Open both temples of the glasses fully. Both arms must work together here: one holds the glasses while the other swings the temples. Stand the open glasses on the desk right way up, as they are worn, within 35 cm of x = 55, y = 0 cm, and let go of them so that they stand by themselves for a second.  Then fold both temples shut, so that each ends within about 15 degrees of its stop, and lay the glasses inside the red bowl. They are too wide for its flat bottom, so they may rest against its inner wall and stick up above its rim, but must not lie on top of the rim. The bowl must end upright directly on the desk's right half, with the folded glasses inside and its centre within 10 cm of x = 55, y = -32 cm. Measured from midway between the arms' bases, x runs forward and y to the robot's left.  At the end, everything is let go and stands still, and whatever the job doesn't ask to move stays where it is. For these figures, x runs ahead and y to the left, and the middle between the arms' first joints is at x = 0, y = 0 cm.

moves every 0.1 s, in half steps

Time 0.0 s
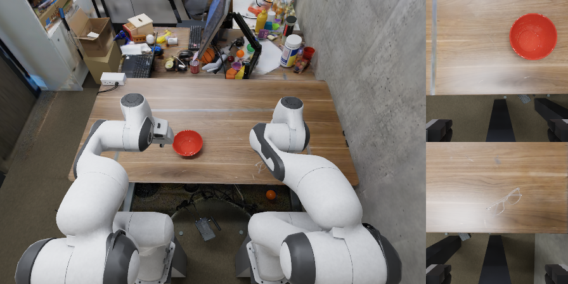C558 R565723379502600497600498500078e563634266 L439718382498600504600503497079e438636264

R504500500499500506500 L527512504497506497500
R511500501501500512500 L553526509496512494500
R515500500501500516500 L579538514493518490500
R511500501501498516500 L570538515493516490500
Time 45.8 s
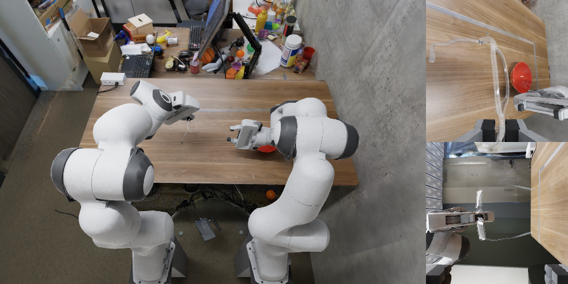C558 R520738409400491500491600500078e571643344 L479725419563577509578438495007e442629310

L490596489499496550493
L491602491498496552493
L492606494496496551493
L493608497497496549493
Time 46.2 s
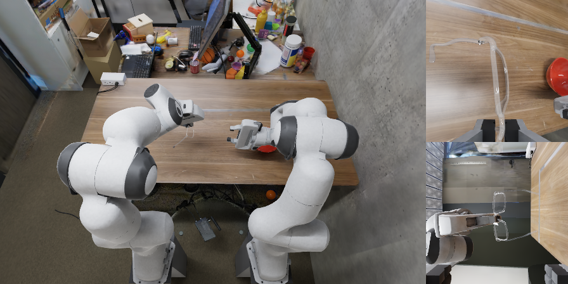C558 R520738409400491500491600500078e571643344 L476737419538592510593462496007e443630314

L494608499497496549493
L492610498497496549493
L495610497498496547493
L495608497496496547493
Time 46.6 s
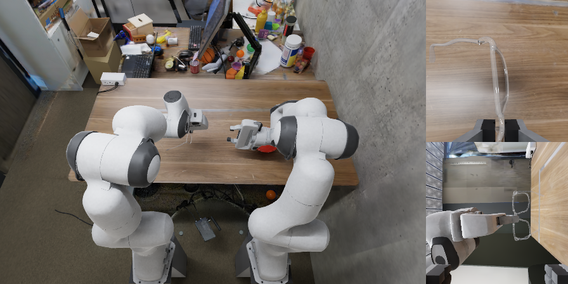C558 R520738409400491500491600500078e571643344 L474751419510599510599490497007e444632323

L492608498496496547493
L488606501498494547493
L489604506498494547493
L490606508497494549493
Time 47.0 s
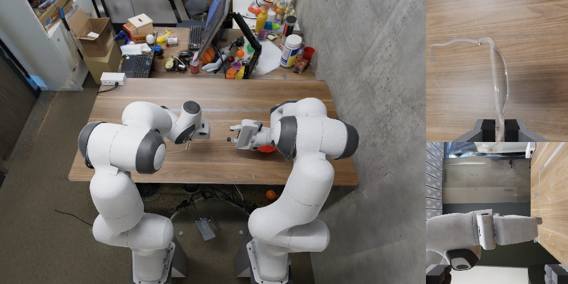C558 R520739410400492500492600500078e571643344 L472764418484598511599516498007e447637333

L489604510494494550493
L488604512496494551493
L490598513497496540493
L492592512497496531493
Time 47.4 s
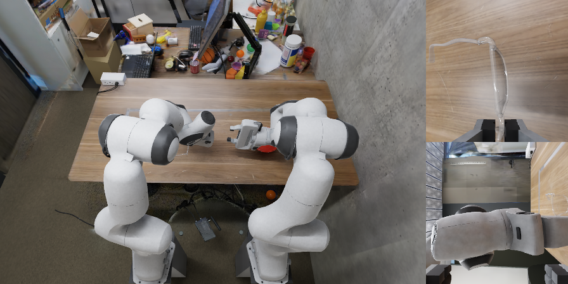C558 R520739410400492500492600500078e571643344 L471777418462592511592538499007e453643343

L493578510498496519493
L491564509499496513493
L490546507498496508493
L491532505498496504493
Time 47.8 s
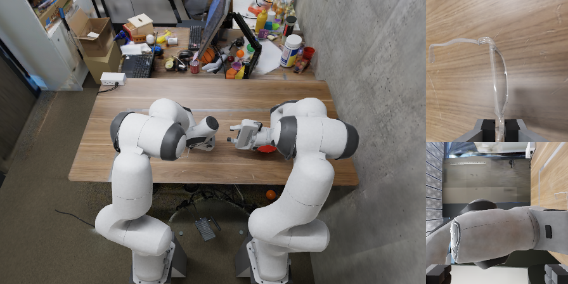C558 R520739410400492500492600500078e571643344 L471786419457590510590543499007e457649349

L495522502
L495514502
L496512500501498503519
L496514498501498503519
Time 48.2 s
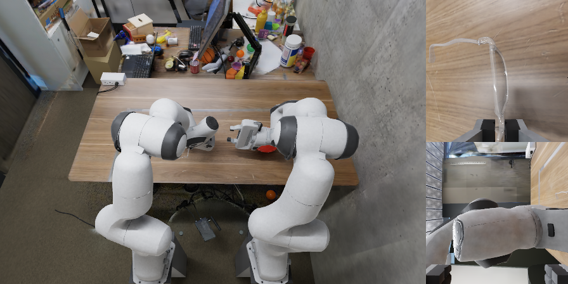C558 R520739410400492500492600500078e571643344 L471786419457590510590543499017e457650350

L496514498499498502518
L499514497
L498510499
L500506500
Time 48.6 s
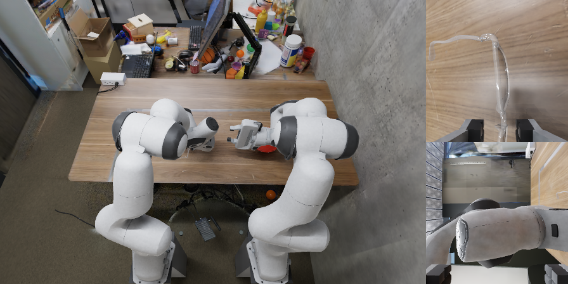C558 R520739410400492500492600500078e571643344 L470788419456589509590544500026e457650350

hold
hold
hold
L504490500
L508484497
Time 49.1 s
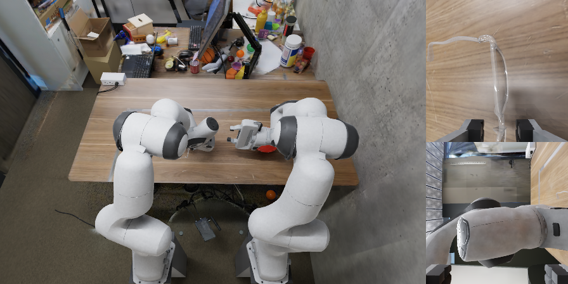C558 R520739410400492500492600500078e571643344 L471788419456589509590544500026e458651350

L520458494
L531432490
L526434488
L518444484
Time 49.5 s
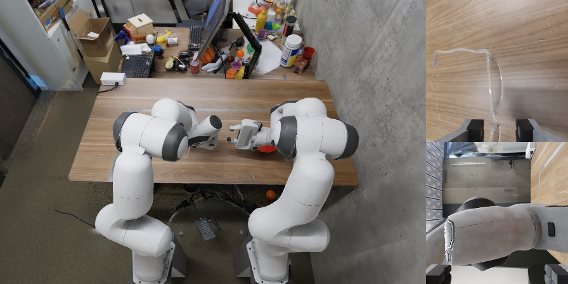C558 R520738410400492501492600500078e571643344 L474783420456589511590544500026e458649349

L506460483
L498476479
L497484479494498499500
L497486479494498499500
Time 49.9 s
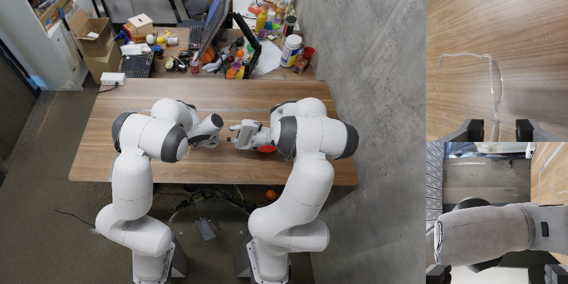C558 R520738410400492501492600500078e571643344 L475781420455589511589545501026e458648347

L496484480
L499484484
L498488490
L498492495
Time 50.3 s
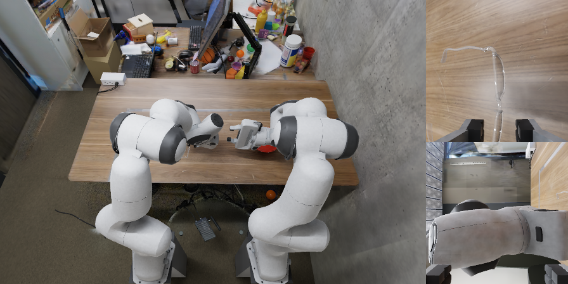C558 R520738410400492501492600500078e571643344 L475779418456589509589545500026e458646345

hold
L497504501
L498506504
L498506504
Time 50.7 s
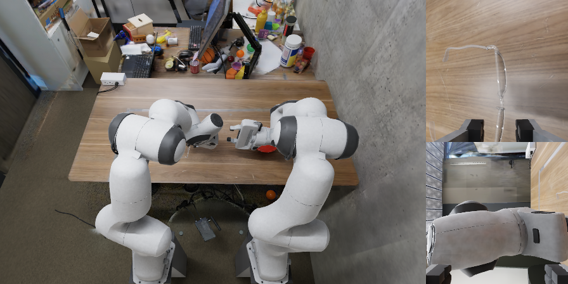C558 R520739410400492501492600500078e571643344 L475779417456589509589545500026e457646345

L500506504
L500506504
L503506503
L503506503
L503506503
L502506505
L502506505
L502506505
L502504505
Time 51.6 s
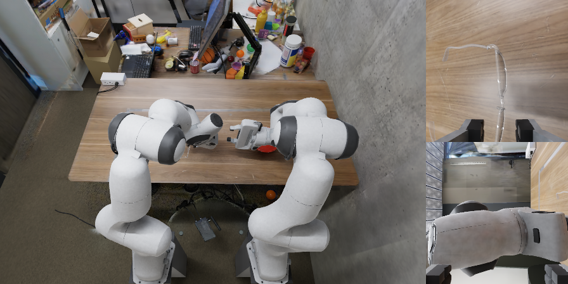C558 R520739410400492501492600500078e571643344 L474779417456589509590545500026e457646345

L502504505
L502502505
L502502505
hold
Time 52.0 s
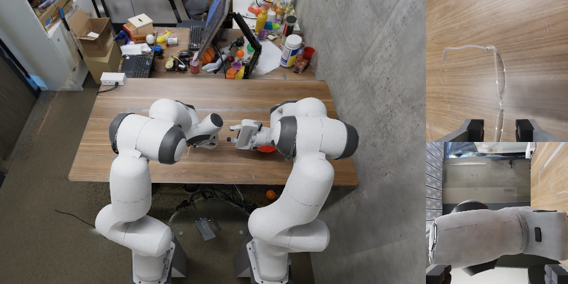C558 R520739410400492501492600500078e571643344 L475779418456589509590545500026e457646345

hold
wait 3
L490520508492498507500
L481542518483494514500
L475552517483494512500
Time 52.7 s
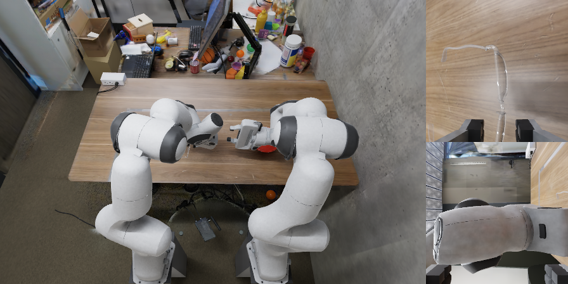C558 R520739410400492501492600500078e571643344 L473781419453588506588547500026e458648347

L475558515487496509500
L481546509493496506500
L485530504496498505500
L492510503
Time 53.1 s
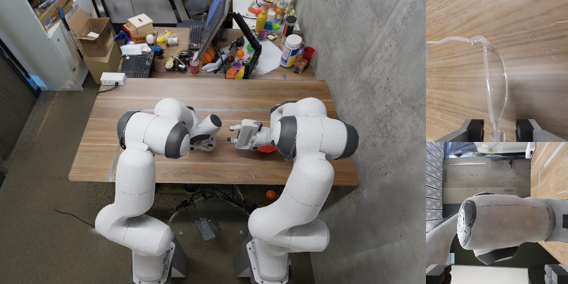C558 R520739410400492501492600500078e571643344 L471789420451587501587549499026e459653353

L496498505
L497492503
L497492503
L497492503
L496492500
L496492500
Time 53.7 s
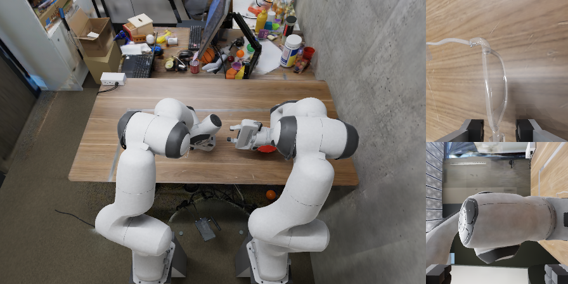C558 R520739410400492501492600500078e571643344 L470790420451587501587549499026e459654353

L498494499
L498494499499500502474
L501494498500500500474
L501494498502500501489
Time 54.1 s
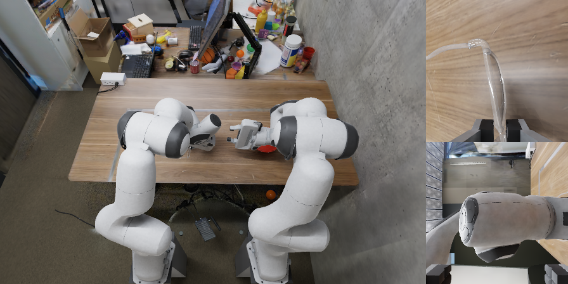C558 R520739410400492501492600500078e571643344 L470789421451587501587549499010e459654353

L502494496500500500491
L502494496500500500491
L501494498500500500491
L499494497
L499496497
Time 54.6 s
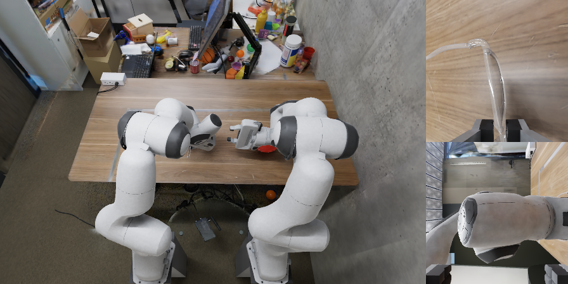C558 R520739410400492501492600500078e571643344 L470789421451587502587549499010e459654353

L499492497
L498490495
L500462496
L501436494
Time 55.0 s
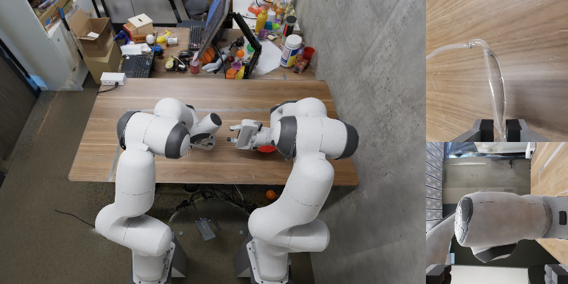C558 R520739410400492501492600500078e571643344 L470787421450587502587550499010e459652352

L506412492500500491491
L510398487499500484491
L509412484499500482491
L509414480498498475491
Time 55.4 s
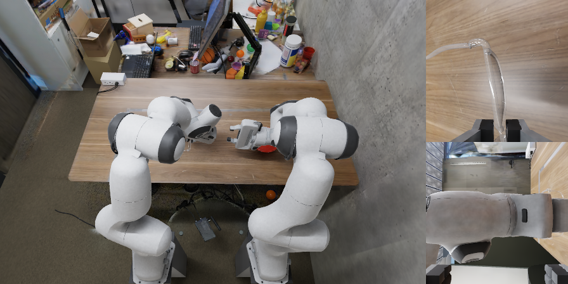C558 R520739410400492501492600500078e571643344 L472773422455589502589545499010e456645344

L509416480499498469491
L510420483498498466491
L511414485500500462491
L513412486501500461491
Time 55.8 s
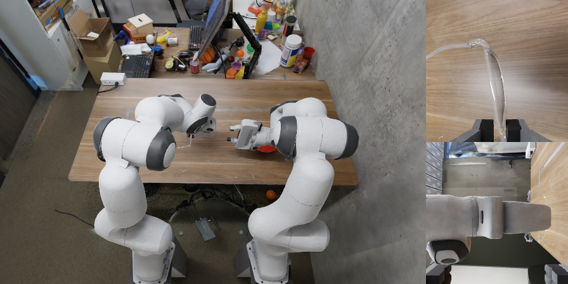C558 R520739410400492501492600500078e571643344 L475760421470595500595530499010e451639335

L515414487502500461491
R496498498 L514414489502500461491
R492498498500500504500 L514412489504500462491
R488496497 L513416491503500464491
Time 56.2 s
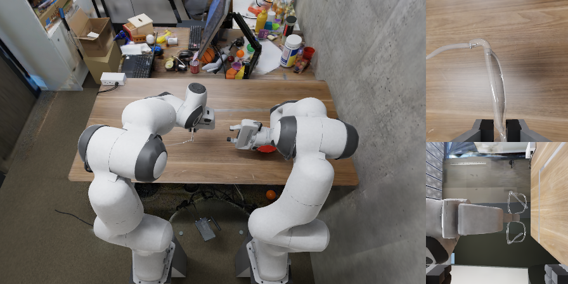C558 R520738410400491501491600500078e571643344 L479746420489599499599511499010e447634325

R477492494501500512460 L513414491502498466491
R463490490501500518460 L511414490502498466491
R458488487501500522460 L511416490500498467491
R451490486501500527460 L509414489500498467491
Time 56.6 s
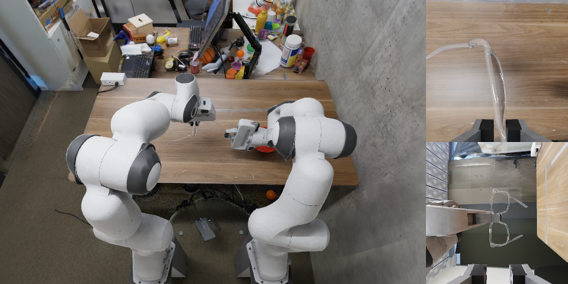C558 R515736409401486501486599499010e570643344 L482733419508600500600492499010e445631316

R451494486503500528481 L511412490500498467491
R455498488505500528500 L510414493500498467491
R455500488505500528500 L510410498500498467491
R454498490504500530500 L509408500500498467491
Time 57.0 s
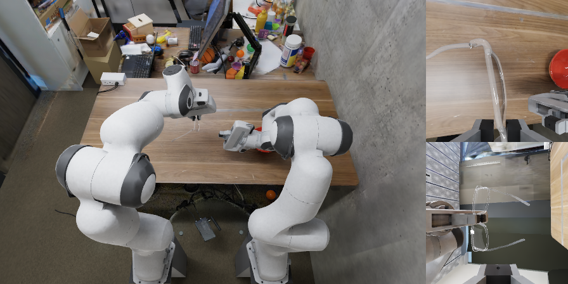C558 R508734407403475501475597498000e569645347 L486719417526597500597474499010e443629309

R456498491505500528500 L507410503500498467491
R450494490505500533500 L505424504500498471491
R443492489504500535500 L502436505500498476491
R441490490503500537500 L499462506500498487491
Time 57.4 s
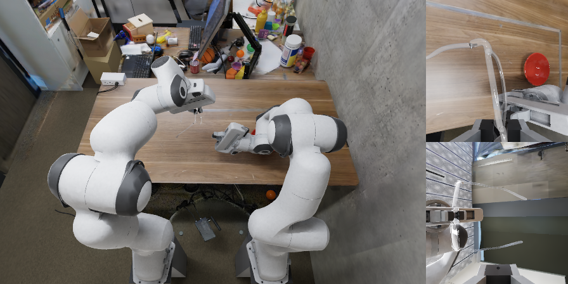C558 R501732404407463500463593498000e568648350 L488707416540592500592460499010e441628304

R443494494504502535500 L497484507499498493491
R453496498505502531500 L495498506
R470500504504502524500 L494504508
R477498507505502522500 L492504507
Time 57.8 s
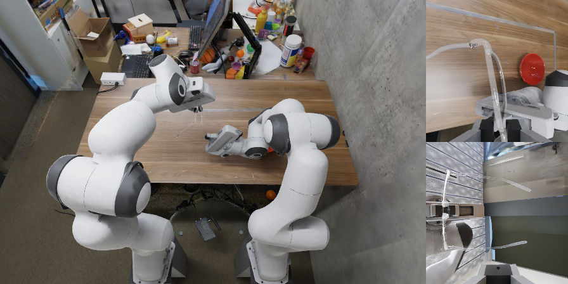C558 R494731402412453500453588497000e566651354 L488705416542591500591458499010e441628303

R481498509504502520500 L492504507
R480496506504502520500 L492504507
R478496505505502518500 L494504508
R478496505505502518500 L497504505
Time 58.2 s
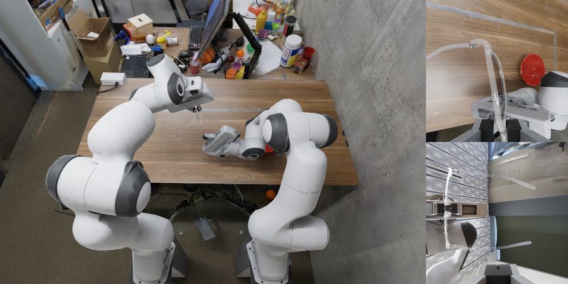C558 R491730402414448500448586497000e566652356 L487705417542591500591458500010e441628303

R478498505505502518500 L502504505
R481498507505502518500 L505504504
R488500508504502515500 L505504504
R491502509505502513500 L504504506
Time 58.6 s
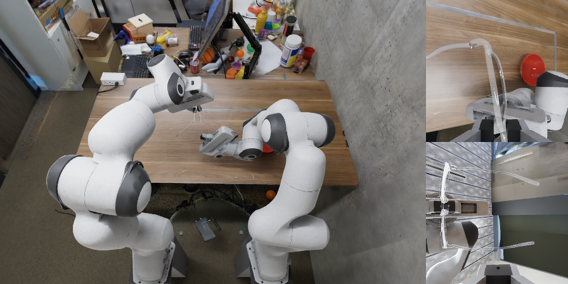C558 R489730401416446500446584497000e565654357 L487706417542591500591458500010e441628303

R495502511506504511500 L502502505
R498500510504504511500 L500500504
R498500510504504511500
R496500509504502511500
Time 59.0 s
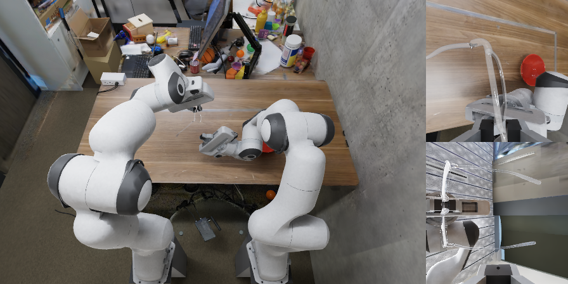C558 R489730401417444500444583498000e565655358 L487706417542591500591458500010e441628304

R497502507505502509500
R499504506501502507500
R502502505
R504500502
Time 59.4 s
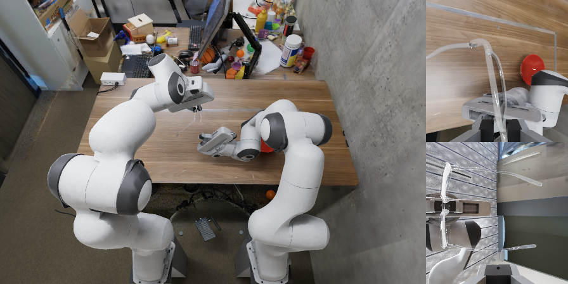C558 R488731402419441500441581499000e565657360 L487706417542591500591458500010e441628304

R504496502
R504494500
R503494499
R503496497
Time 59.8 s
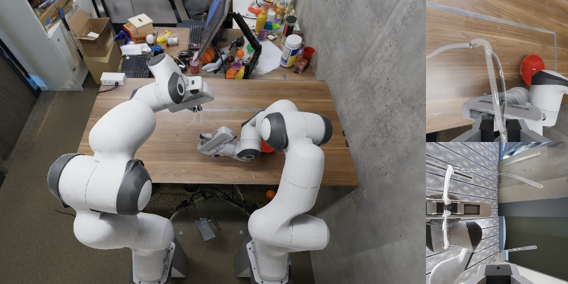C558 R488731403420441501441580500000e566657360 L487706417542591500591458500010e441628304

R502496496
R500498496
R500498496
R475490482500496504500
R451482467497494512500
R431476455496494518500
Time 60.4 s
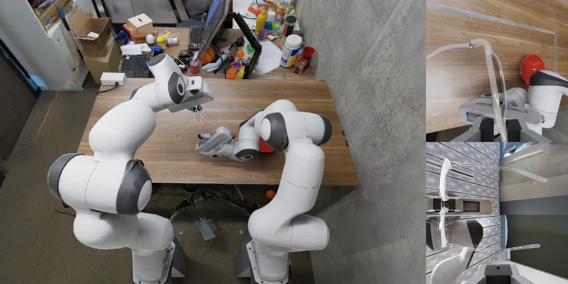C558 R485728401421438499438579498000e565657360 L487706417542591500591458500010e441628304

R418476449494494522500
R413480449494496522500
R418486453494496522500
R418484467494498522500
